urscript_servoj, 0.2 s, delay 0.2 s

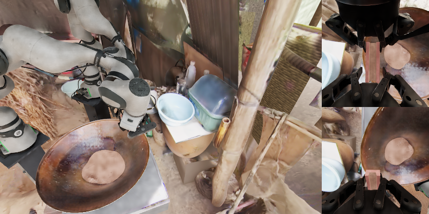R joints 19 37 -1 -80 20 100 42, 585 -8 300, -36 22 -91, -52 -85 0, 47. L joints -10 8 -15 -130 2 148 4, 524 30 302, 17 -11 -98, -52 -85 0, 72. Camera 993 -462 907, -37 68 -63, 88 48 0
servoj([0.3325, 0.6425, -0.0172, -1.4039, 0.3459, 1.7421, 0.7367]) # right
rq_move(120) # right
servoj([-0.1790, 0.1338, -0.2678, -2.2667, 0.0285, 2.5909, 0.0703]) # left
rq_move(51) # left

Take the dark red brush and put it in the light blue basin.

rq_move(236) # right
servoj([-0.1808, 0.1437, -0.2659, -2.2677, 0.0314, 2.6219, 0.0675]) # left
rq_move(52) # left
